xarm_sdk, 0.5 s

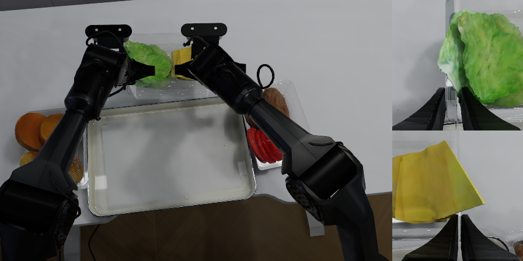R 469 -58 116, 48 -7 -88, -10 -99 3, 3. L 482 131 115, 46 -2 -89, -7 -100 -2, 15. Camera 11 20 887, 38 -4 -92, -10 -99 0
right.set_servo_cartesian([469.3, -57.6, 115.6, 178.1, -28.8, -4.8])
right.set_gripper_position(26)
left.set_servo_cartesian([482.1, 131.3, 115.0, -179.0, -27.3, -4.7])
left.set_gripper_position(125)

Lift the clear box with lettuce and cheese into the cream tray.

right.set_servo_cartesian([372.5, -51.3, 156.7, 178.5, -32.2, -0.7])
right.set_gripper_position(0)
left.set_servo_cartesian([376.3, 137.7, 155.7, -179.8, -31.2, -1.6])
left.set_gripper_position(0)
